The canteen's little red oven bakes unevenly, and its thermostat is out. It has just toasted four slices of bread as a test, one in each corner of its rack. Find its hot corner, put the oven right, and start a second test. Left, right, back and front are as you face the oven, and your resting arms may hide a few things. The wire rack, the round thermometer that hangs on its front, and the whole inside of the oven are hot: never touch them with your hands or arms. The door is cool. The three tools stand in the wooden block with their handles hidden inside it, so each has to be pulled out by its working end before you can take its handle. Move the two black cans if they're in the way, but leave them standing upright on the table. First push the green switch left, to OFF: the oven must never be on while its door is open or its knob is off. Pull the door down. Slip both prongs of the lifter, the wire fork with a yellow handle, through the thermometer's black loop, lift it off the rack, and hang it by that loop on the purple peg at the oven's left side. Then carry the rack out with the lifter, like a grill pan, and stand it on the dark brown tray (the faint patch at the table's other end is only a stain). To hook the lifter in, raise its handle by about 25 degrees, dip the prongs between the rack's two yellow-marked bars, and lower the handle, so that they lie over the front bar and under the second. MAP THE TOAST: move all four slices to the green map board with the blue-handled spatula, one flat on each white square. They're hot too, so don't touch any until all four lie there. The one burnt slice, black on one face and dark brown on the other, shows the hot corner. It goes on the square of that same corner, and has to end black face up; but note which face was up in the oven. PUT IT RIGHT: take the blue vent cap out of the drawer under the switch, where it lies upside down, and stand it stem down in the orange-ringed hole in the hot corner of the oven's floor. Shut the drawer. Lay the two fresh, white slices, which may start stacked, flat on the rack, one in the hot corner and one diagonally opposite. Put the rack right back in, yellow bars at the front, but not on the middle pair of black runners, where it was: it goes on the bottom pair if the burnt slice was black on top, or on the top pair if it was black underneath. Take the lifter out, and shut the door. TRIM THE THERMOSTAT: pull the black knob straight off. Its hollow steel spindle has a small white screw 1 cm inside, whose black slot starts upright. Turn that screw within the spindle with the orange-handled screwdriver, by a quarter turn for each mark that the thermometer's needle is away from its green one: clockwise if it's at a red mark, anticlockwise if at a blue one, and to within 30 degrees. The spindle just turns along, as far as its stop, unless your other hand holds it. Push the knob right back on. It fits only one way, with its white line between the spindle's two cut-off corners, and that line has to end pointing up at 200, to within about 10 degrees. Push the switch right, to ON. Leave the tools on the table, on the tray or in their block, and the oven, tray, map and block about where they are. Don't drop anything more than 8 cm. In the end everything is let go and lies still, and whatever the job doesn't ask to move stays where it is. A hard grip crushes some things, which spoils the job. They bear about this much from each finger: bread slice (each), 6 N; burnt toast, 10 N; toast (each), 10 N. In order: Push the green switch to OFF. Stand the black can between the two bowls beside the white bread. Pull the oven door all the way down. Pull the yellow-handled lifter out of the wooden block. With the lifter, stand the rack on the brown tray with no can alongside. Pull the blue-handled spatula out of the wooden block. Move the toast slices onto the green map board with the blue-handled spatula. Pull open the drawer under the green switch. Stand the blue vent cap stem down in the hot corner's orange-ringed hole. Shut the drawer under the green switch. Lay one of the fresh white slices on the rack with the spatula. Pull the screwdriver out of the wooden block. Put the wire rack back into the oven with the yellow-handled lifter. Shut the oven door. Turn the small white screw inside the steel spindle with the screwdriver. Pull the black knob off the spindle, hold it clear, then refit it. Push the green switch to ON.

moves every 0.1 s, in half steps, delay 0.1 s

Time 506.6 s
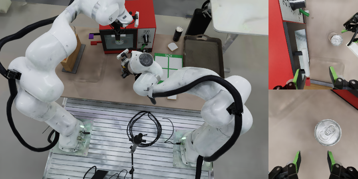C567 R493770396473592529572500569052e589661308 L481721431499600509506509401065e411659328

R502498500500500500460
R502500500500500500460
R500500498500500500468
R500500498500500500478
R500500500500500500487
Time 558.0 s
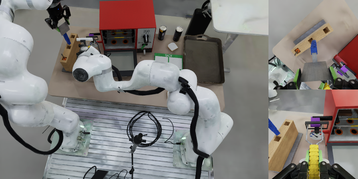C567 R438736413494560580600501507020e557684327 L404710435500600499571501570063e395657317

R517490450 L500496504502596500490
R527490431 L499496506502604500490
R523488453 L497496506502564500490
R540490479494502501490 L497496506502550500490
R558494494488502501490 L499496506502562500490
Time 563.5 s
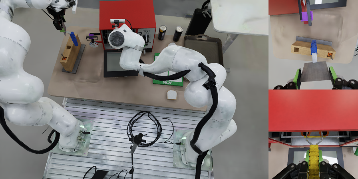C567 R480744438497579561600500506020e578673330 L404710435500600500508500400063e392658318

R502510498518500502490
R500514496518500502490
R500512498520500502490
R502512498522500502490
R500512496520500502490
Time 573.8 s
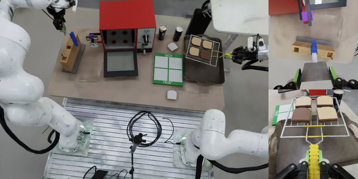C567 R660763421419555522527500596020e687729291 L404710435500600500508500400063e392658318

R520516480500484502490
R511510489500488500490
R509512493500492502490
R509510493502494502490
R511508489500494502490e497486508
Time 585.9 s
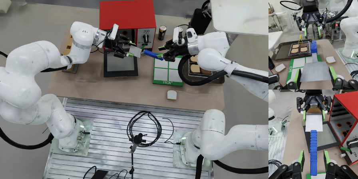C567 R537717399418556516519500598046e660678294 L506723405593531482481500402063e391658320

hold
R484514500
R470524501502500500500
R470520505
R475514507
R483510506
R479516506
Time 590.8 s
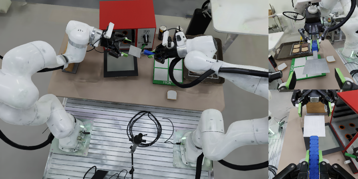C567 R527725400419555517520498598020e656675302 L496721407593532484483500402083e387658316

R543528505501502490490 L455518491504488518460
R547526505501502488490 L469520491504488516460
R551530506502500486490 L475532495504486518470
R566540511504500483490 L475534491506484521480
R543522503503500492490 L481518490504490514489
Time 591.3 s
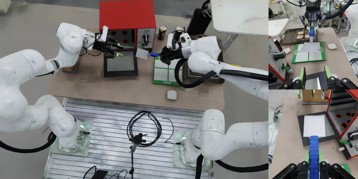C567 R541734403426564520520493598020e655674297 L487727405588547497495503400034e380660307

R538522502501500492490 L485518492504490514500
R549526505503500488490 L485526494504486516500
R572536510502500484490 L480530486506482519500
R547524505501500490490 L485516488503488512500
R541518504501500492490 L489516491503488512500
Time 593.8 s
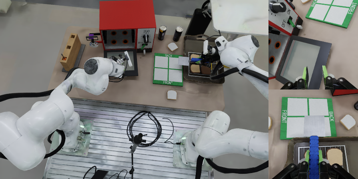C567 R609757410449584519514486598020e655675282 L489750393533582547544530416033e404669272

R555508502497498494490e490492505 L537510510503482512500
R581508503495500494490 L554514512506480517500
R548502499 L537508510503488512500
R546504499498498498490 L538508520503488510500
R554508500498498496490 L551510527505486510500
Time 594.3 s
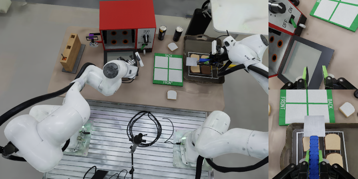C567 R622758411452586518513487598020e655674283 L497752395519583553551538423033e419671272

R578508499495498494490 L569512539506484515500
R548504499 L545506527503490510500
R544504499496498496490 L540504530503492506500
R556508498494498497490 L546506535505492506500
R580508497494500497490 L562510550505490510500
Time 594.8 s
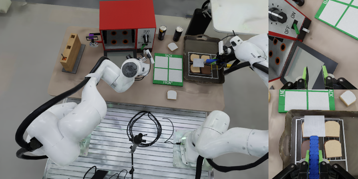C567 R637761411455588514512490599020e656675285 L509754403506581558555546430033e434674277

R550502499 L542506538503494508500
R544506495496498496490 L536502534503496506500e538506536
R555508492494498497490 L541504540502498504500e541508542
R578508491494498497490 L553506559503496506500
R550504495 L535504542
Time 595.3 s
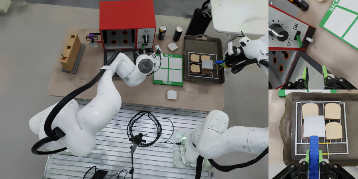C567 R654762409457589511511493599020e657675288 L520755415499580560555551434033e447678285

R541508491496500496490 L527502523
R553514488493500495490 L526502515502498502500
R574518482491500495490 L528502531
R547508489 L521502526
R535510490496500496490 L511500507499532524500
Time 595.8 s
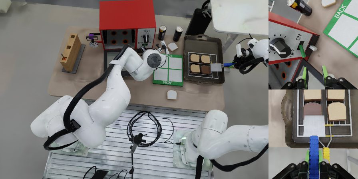C567 R666765407459591507511497599020e659677291 L525756421496579562554553435033e454680292

R540516483493500495490 L504500496495562549500
R535512486494500497490 L504500496494572555500
R513502494 L502498504494574555500
R496496502 L504498502496574555500
L504500500496572555500
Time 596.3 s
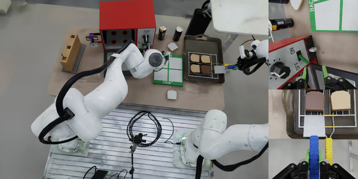C567 R672767405461592504510499600020e660678292 L525756421496579561476559423033e449674300

R502498496 L504500500496572555500
R502498496 L504500500496574555500
L504496502496574555500
L502498502496572555500
L504498500496572555500
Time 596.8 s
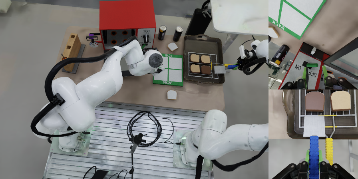C567 R672767405461592504510500599020e660678292 L525756422496579562410524463033e444669308

L504498500496572557500
L502522516500540532500
L502544534505510508500
L503562544510500499500
L506556534508500497500
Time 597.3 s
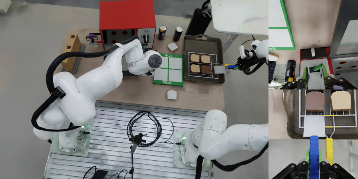C567 R672767405461592504510500599020e660678292 L524764427495576565400499494033e446670312

L507540527506500497500
L505532524
L504524518504500500500
L507518513
L507514511
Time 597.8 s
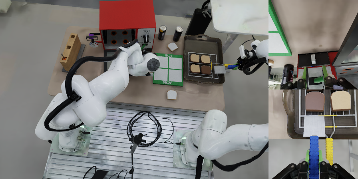C567 R672767405461592504510500599020e660678292 L524772433495574568400499493033e454677313

L505514511502500498500
L505512511
L507512507
L505510508502500498500
L505510510
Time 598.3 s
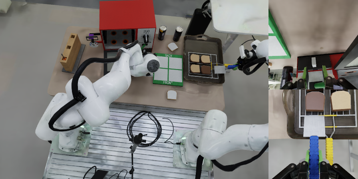C567 R672767405461592504510500599020e660678292 L524776435495573568400499493033e457679313

L505508506
L506504501
L506498501
L506498499
L504498500
L504498500
Le504504496
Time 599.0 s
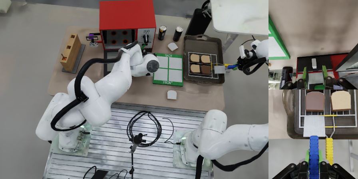C567 R672767405461592504510500599020e660678292 L525777436495572569400500493033e459680313

Le503504494
hold
hold
hold
hold
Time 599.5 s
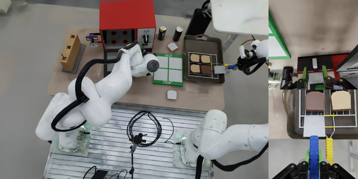C567 R672767405461592504510500599020e660678292 L525776436496573569400500493033e460682314

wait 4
R488518503502500498490 L502516514502500500500
R477536507502500496490 L501530528
R477538507 L502538538
R490524505 L504532534500502500500
R485510506502500504490 L505524526
R462512506501500508490 L502524522
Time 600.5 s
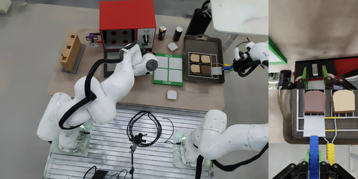C567 R668773406463593505510499599020e660678292 L525783442496572570400500494033e464686317

R443514508501500510490 L504516514500500500468
R443510508501500510490 L503504506500500500468
R443508508503500510490 L504498498500500500472
R439508509503502512490 L500498500500500500481
R456510507503502512490 L504498500500500500488
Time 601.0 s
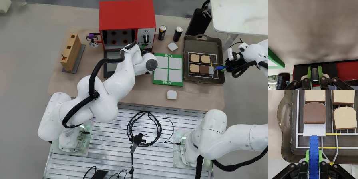C567 R652776407455589505510499599020e662679292 L524786445496571570400500494014e465688318

R474510505501500510490 L504498500500500500487
R498498504502500516490 L504498500500500500487
R504488504502500522490
R498470500503500524490
R481462494503500524490
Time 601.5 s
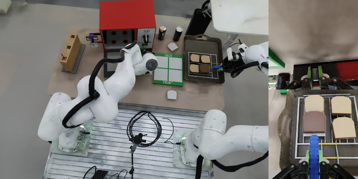C567 R650775407442581507511499599020e665683290 L524786445495571570400500494014e465688318

R449472490501500512490
R436490483
R436504481
R438500485502502498490
R438496485
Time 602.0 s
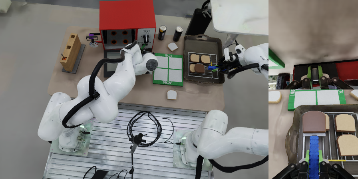C567 R637771404438578507510499599020e665683286 L524786445495571570400499494014e465688318

R438498485500500496490
R438500487
R436498489502500496490e489492489
R436500489
R443506490502502496490
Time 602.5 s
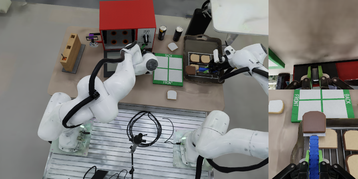C567 R619771400441581507510499600020e661679283 L524786445495571570400499494014e465688318

R451504493
R455504493
R465504496500500498490
R477504496
R482504500
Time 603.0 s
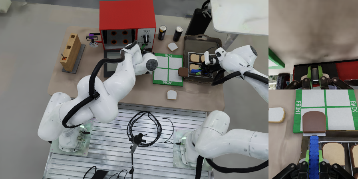C567 R609772398443582507510499600020e659678282 L524786445495571570400499494014e465688318

R482504500
R482502500
R482502500
R486502502500500500490
R486502502
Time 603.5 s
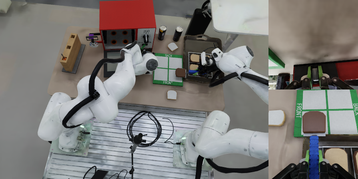C567 R605773397443582506510499600020e659677282 L524786445495571570400499494014e465688318

R486502502
R490502501
R496500502
hold
hold
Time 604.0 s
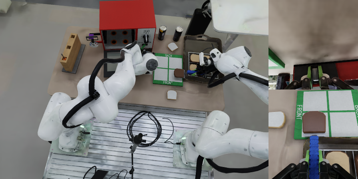C567 R603773397443582506510499600020e658677283 L524786445495571570400499494014e465687319

hold
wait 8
R498500500499498492490 L505500473492502497490
R494500501498498486490 L506500445482502498490
R490500501498500478490 L507500421473502497490
R490498501497502474490 L507500421472500497490
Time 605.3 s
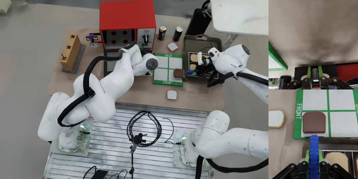C567 R602773398448585505509499600020e655675284 L525786438496577564400500494014e462684319

R496500498498502480490 L507500451482502498490
R494498497498500480490 L507498451480502498490
R494498499500500478490 L508500441476502499490
R494498499498500480490 L506498441478500498490
R492500499498502482490 L505498455482500498490
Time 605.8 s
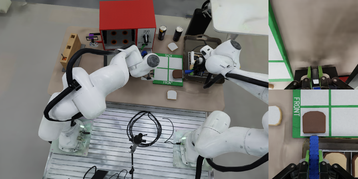C567 R599773398467594504508499600020e646668287 L526786420496589545400499494014e452675321

R498498500498502482490 L506498459484500498490
R490490499500500480490 L506498465486502498533
R484488500498500484490 L505498487496502498533
R488484501499502488490 L502498504500502498532
R490484501499502488490 L494506499498500500523
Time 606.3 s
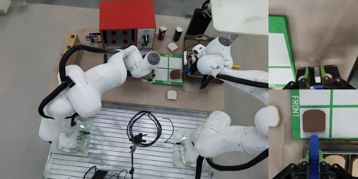C567 R596771398480598503508499600020e640665288 L528785416499592538400501494033e449673322

R512482499499500490490 L490510497498500502514
R532482496 L492508499498500502505
R550478495 L496476496
R543478491 L497444494498498500500
R517478494 L494432517502490502500
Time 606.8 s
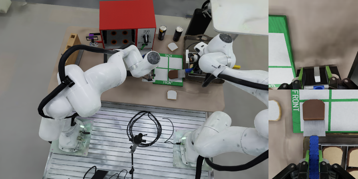C567 R602766398483599502509499600020e639665286 L527781415499593537400501494047e448672322

R496480500 L491444543506482503500
R484480500 L492462559510482503500
R478480500 L498470555508482503500
R476476501 L494474555508482503500e534524496
R468480502 L496488535506488503500e528520495
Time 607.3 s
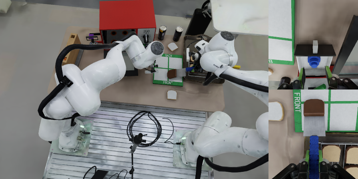C567 R599762398484599502508499600020e640665285 L525769428491590542402500478047e448672323

R466484500 L503500508
R468494502 L499502494
R472498503 L494500503
R474500503 L496502500
R476498503
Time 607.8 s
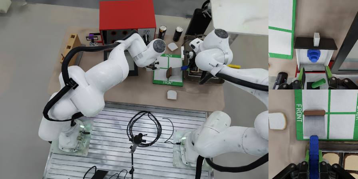C567 R590760398484599502508499600020e640665286 L526769429490590543403500477047e451674322

R514490498501502508490
R552486496502502514490
R579486501502500516490e531516466
R573490506500498514490e516510484
R560498518499498508490
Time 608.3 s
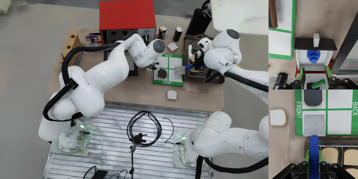C567 R601758399474596503509499600020e643667284 L526769429490590543403500477047e451674322

R562502529496498504490
R560506536
R559508542496498500490
R535504526
R538502520
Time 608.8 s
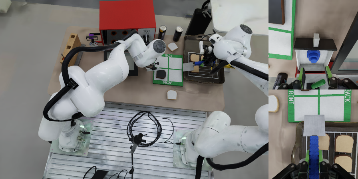C567 R616759407472596501507501600020e641665291 L526770429489590543403500477047e451674322

R549502525
R568506535498498502490
R539502522
R538502520
R553502522498502502490
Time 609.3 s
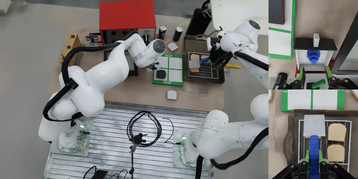C567 R626759413471596500506502600020e639665298 L526770429489590543403500477047e451674322

R574502530498502504490
R540500518
R538504514500500504490
R552506516
R577504524501502506490
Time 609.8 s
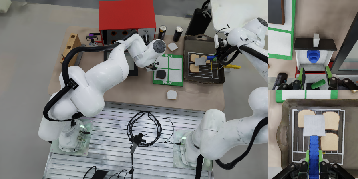C567 R641760419469595501507501600020e641667304 L526770429489590543403500477047e451674322

R544504513
R540506512500500502490
R554510512500500502490
R574512518502502504490
R547512511
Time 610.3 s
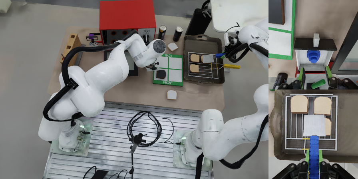C567 R656761424465593503508500600020e649672308 L526770429489590543403500477047e451674322

R539512508
R539512508498500500490
R551516508
R545518505
R529512505500500500490
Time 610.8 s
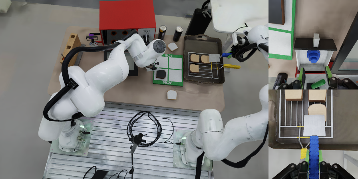C567 R667764426463593504509499600020e657678310 L526770429489590543403500477047e451674322

R521508504
R520512500
R520514500
R514510502
R514508500
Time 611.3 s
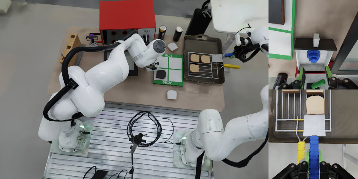C567 R671766427463593505509499600020e659681312 L526770429489590543403500477047e451674322

R514510500498502500490
R516512500
R510510499
R504506498
R502504498
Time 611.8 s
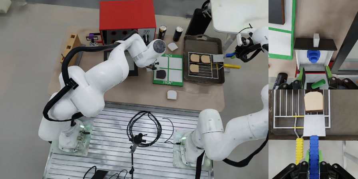C567 R673767427463593505510499600020e661682312 L526770429489590543403500477047e451674322

R502504498
R502504498
hold
hold
hold
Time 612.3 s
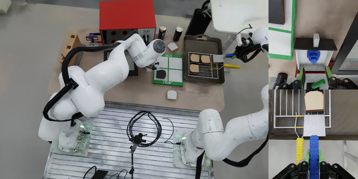C567 R673768427463593504510499600020e661683313 L526770429489590543403500477047e452675322

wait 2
R490518499 L501520508
R482536500502500500490 L502540514
R482538502 L502550520
R492526501 L504546520498500498500
R480510500500500502490 L502534516
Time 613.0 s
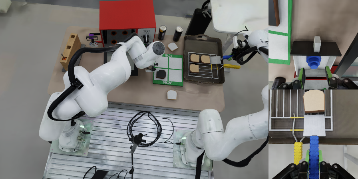C567 R671773427463593505510499600020e662683312 L525778432489589543403500476047e455678324

R460510502501500506490 L500534518
R442512504501502510490 L502534516
R444510506503502510490 L502532516
R442508504503500510490 L503518510500502498460
R438508505503500510490 L502506504500502498460
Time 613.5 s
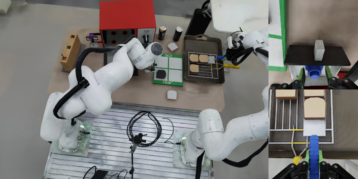C567 R658776428457590505510499600020e663684312 L525785435490590543403500476044e458681326

R454508505501502512490 L504500500500500500460
R476510503501502512490 L502500498498500500467
R500498500502500518490 L500500500498500500468
R506488497502500522490 L500500502500500500468
R493468495504500522490
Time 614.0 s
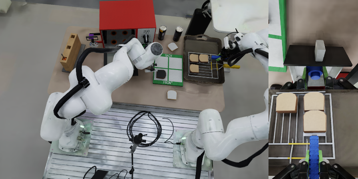C567 R652776429445584507511499599020e665687311 L525785435490590543403500477033e458681326

R469458493504500520490
R441466490501500510490
R432484487
R430496484
R432496485502504498490
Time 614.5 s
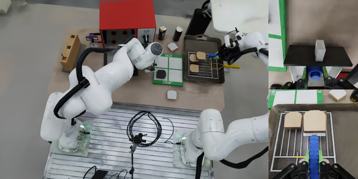C567 R639770427439579507510499599020e666686308 L525785435490590543403500477033e458681326

R434496485
R432498487500502496490
R430498490
R431498494e489488493
R433502491502502498490e493490491
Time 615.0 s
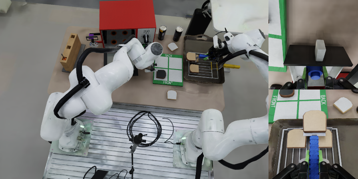C567 R622769425440580507511499599020e661681306 L525785435490590543403500477033e458681326

R435504491
R431504492500502496490
R435504493
R433504497
R432504499500500498490
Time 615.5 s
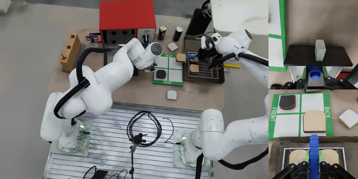C567 R604769424442581508512499599020e658678307 L525785435490590543403500477033e458681326

R434508499
R434508501500500496490
R444508502
R454508501500500498490
R464506502
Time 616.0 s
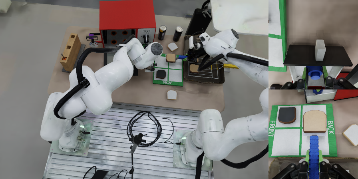C567 R588771424444582507510499599020e653676311 L525785435490590543403500477033e458681326

R476506501500500498490
R480506502
R482508502
R482508502500500498490
R486506502
